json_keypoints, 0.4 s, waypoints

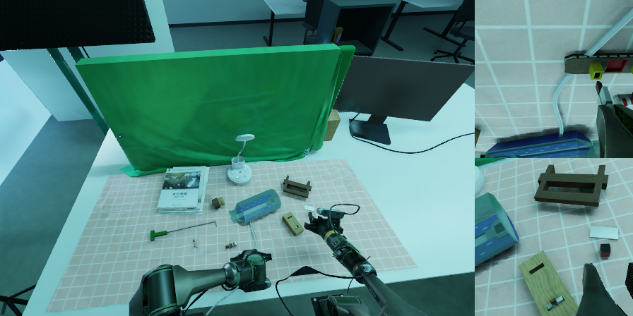R 298 -305 117, 79 1 -62, -13 -97 -18, 29. L 190 -20 77, 42 0 -91, -2 100 -1, 4. Camera -42 31 916, 66 -4 -75, -8 -100 -2
{"right": {"points": [203.6, -305.5, 190.9, 301.4, -281.1, 121.4, 294.9, -328.5, 112.7]}, "left": {"points": [139.4, -20.4, 185.8, 189.9, -7.9, 77.0, 190.5, -31.8, 77.2]}}

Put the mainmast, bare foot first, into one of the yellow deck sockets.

{"right": {"points": [184.9, -289.0, 164.1, 260.4, -234.5, 84.4, 279.1, -280.4, 86.3]}, "left": {"points": [139.4, -20.4, 185.8, 190.0, -9.9, 77.1, 190.4, -29.9, 77.2]}}
